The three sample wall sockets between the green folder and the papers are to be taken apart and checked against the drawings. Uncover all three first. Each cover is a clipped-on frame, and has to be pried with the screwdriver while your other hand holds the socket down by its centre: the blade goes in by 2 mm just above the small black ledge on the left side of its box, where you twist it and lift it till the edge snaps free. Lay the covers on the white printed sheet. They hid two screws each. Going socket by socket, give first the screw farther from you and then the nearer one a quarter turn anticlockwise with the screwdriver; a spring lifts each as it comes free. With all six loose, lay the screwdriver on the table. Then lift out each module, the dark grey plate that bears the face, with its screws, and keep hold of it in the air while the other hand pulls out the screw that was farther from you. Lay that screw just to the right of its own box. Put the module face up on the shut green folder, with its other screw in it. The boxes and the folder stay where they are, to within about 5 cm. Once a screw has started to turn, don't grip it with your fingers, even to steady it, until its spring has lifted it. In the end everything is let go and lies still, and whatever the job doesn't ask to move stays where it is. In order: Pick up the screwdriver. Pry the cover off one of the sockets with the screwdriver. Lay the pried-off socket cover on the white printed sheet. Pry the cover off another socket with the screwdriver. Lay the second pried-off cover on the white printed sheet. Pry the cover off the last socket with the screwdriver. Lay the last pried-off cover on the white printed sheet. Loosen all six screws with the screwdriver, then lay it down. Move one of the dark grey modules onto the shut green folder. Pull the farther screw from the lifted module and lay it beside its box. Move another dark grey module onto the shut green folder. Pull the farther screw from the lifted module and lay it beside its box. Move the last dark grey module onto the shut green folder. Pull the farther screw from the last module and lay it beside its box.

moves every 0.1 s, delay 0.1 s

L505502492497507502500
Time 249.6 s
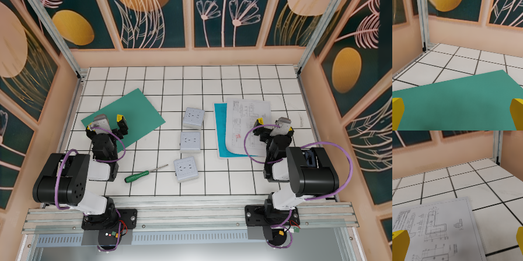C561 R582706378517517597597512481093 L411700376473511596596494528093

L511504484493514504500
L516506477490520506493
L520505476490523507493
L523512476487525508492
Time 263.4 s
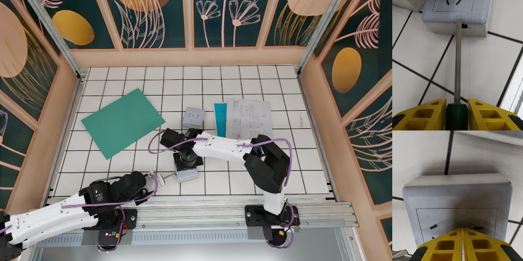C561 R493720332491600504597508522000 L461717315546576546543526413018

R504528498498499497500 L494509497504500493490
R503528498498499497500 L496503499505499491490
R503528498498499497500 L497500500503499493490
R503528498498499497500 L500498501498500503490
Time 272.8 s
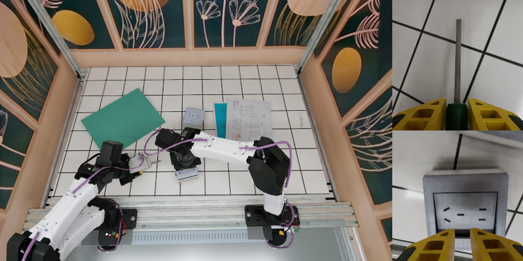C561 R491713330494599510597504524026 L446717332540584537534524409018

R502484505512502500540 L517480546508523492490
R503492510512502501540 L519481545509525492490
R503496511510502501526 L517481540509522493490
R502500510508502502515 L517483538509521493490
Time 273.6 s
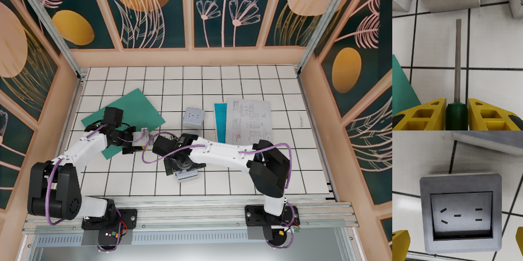C561 R491714330498598519597497524092 L451713356554581523502526403018

R499499509505501503500 L515498506501508495490
R500499508505501502500 L515501501499506495490
R501500507505501502500 L516501502499505495490
R502500507504501502500 L517500503500504495490
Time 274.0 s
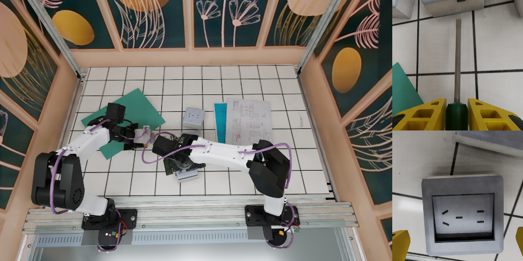C561 R491714331497598520597498524092 L453714358555581519496525403018

R502500507504501502500 L517498505501504495490
R501498506504501502500 L517497507502503495490
R499495505503501502500 L515497508502502495490
R499494504502500502500 L512496508502501495490
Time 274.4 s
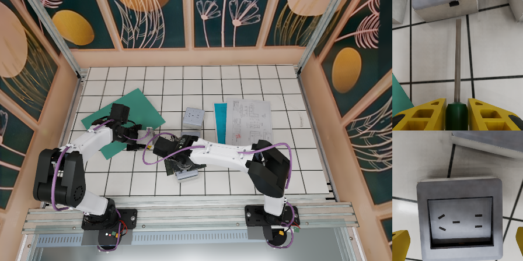C561 R491715332497597522597497523092 L455716357556581517493525403018

R500495502 L509495507501501495490
R500496501 L508494506501500495490
L508495506500500495490
L508494506501500495490
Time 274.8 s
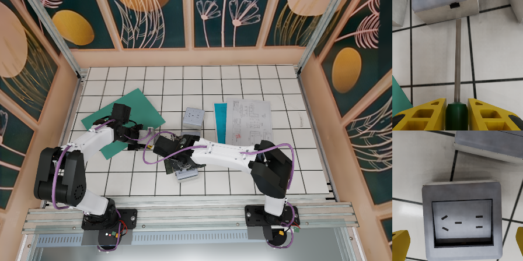C561 R491714332495597524597499523092 L456716358556581518493526404018

L508495505501500495490
L506495503501500496490
L504497501
L502498500
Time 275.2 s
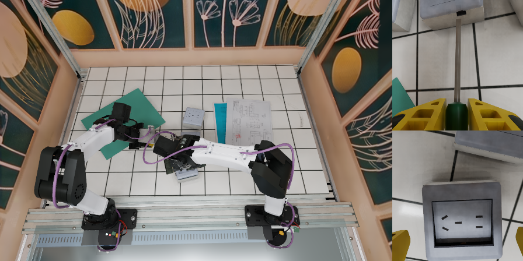C561 R491714332495597524597499523092 L458715359559579518494527404018

hold
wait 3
R499507501
R500511501
R500515501
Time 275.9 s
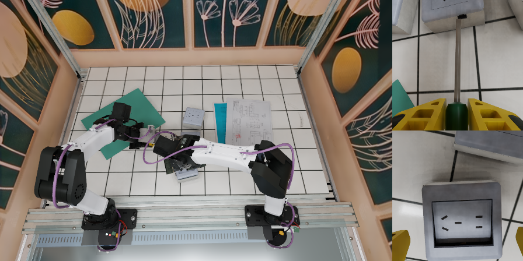C561 R491714332495597524597499523092 L458715359560578518494527404018

R501517501
R500514501
R500514500
R500516500
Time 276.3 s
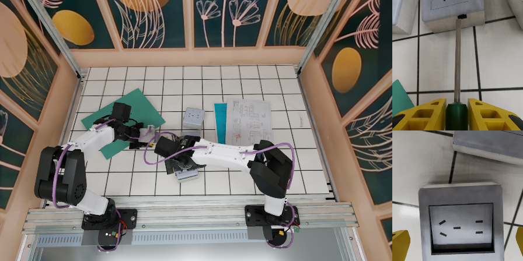C561 R491716333494597525597500523092 L458715359560578518494527404018

R501519499
R501519499
R501517500
R501515500499500497500
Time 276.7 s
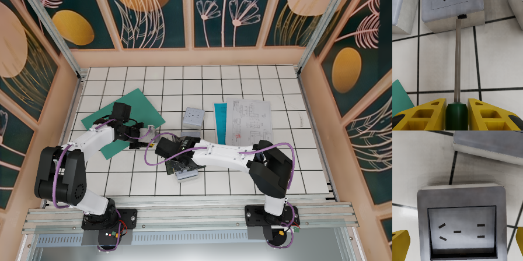C561 R491717333494597525597500523092 L458715359560578518494527404018

R501514499499500497500
R502514499499500497500
R502514499499500497500
R502514499499500496500
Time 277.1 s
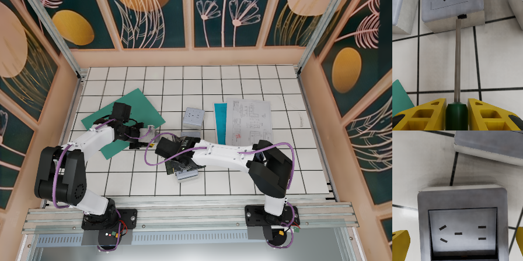C561 R491718333493597525597501523092 L458715359560578518494527404018

R502512498499500497500
R501507499
hold
hold
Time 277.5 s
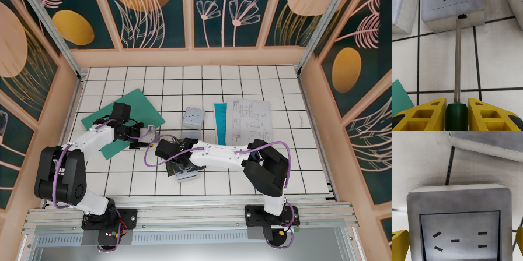C561 R491721333496597524597498523092 L458715359560578518494527404018

R500499500500500500495
R500499500500500500495
R500499500500500500492
R500500500500500500492
